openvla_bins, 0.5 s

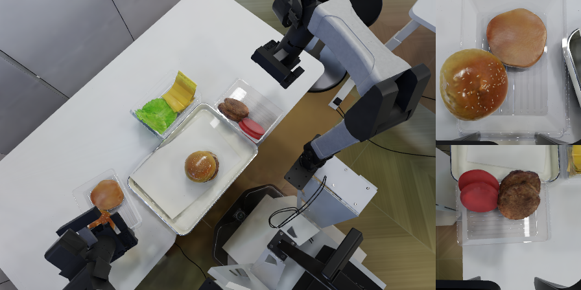R 168 -213 699, -31 43 85, -72 -69 9, 73. L -278 275 676, -21 -12 97, 85 -52 12, 73. Camera 765, 0 -23 -97

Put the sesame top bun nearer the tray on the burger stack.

128 128 128 128 128 128 255 141 143 112 128 128 128 255
